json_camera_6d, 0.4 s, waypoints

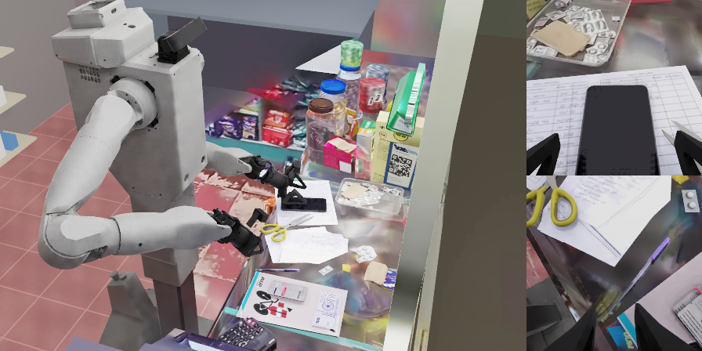R -19 225 1767, 50 42 76, 61 46 -65, 30. L 146 68 2077, 85 46 26, -7 59 -80, 89. Base. Head 0 59. Camera 1284, 0 -83 -56
{"right": {"position": [-0.019, 0.225, 1.767], "rotation": [0.616, -0.787, 0.024, 0.607, 0.455, -0.652], "gripper": 0.030}, "left": {"position": [0.146, 0.068, 2.077], "rotation": [0.523, -0.664, -0.534, -0.073, 0.590, -0.804], "gripper": 0.089}, "base": [0.000, 0.000, 0.000], "head": [0.000, 1.033]}

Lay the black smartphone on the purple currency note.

{"right": {"position": [-0.019, 0.225, 1.767], "rotation": [0.616, -0.787, 0.024, 0.607, 0.455, -0.652], "gripper": 0.030}, "left": {"position": [0.147, 0.101, 2.098], "rotation": [0.526, -0.660, -0.536, -0.080, 0.589, -0.804], "gripper": 0.090}, "base": [0.000, 0.000, 0.000], "head": [0.000, 1.033]}
